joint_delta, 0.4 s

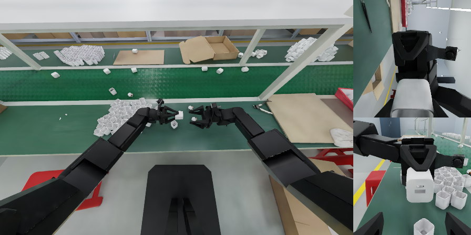R joints -20 24 28 -73 -9 72 -23, 475 -52 150, 0 100 -1, 100 0 -1, 60. L joints 16 -22 -34 80 117 -8 -63, 485 26 156, 1 -100 0, 0 0 100, 34. Torso joints 45. Base. Camera 216 24 593, 50 0 -86, 0 -100 -1

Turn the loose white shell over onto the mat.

R500500500500500500500499 L498500500502498500500494 B500500500
